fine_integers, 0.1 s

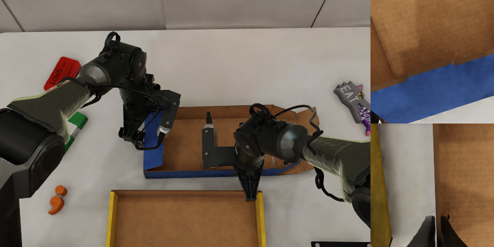R 229 -121 44, -1 -2 -100, 100 2 -1, 3. L 336 100 61, -12 -5 -99, -97 23 11, 95. Camera -9 -11 857, 40 2 -92, 0 -100 -2
22856,-12138,4406,21921,22411,-269,254,33607,10003,6083,18699,-23585,-532,9530

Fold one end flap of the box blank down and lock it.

22971,-11872,3513,22193,22256,-172,0,32707,9735,6475,18666,-21199,-617,9424
